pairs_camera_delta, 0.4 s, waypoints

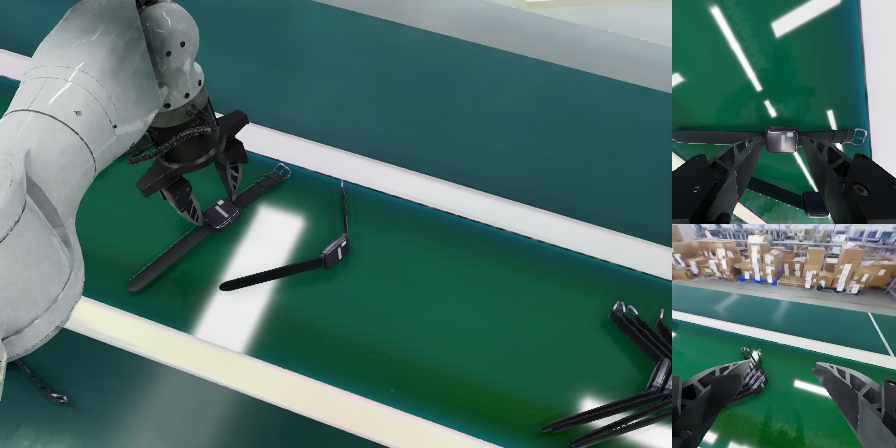R 422 138 659, 8 -40 92, 100 8 -5, 79. L -143 -20 913, 17 66 73, 70 -60 37, 42. Camera 784, 0 -53 -85

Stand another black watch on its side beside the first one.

L: position x=+15 y=+7 z=-3 rotation rx=-5.5 ry=-1.7 rz=-15.7 grip=-3
